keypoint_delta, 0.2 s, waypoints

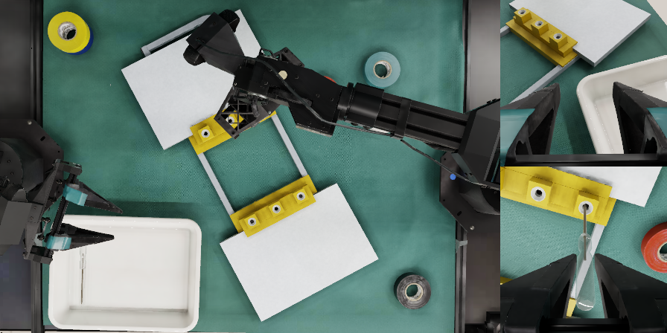R 24 726 96, -1 100 0, 71 0 70, 9. L -212 688 -105, 88 37 -30, -32 1 -95, 40. Camera 884, 2 100 -2, 100 -2 0

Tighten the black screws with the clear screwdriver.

R499505500503500518500500486 L500500500499500496501500504
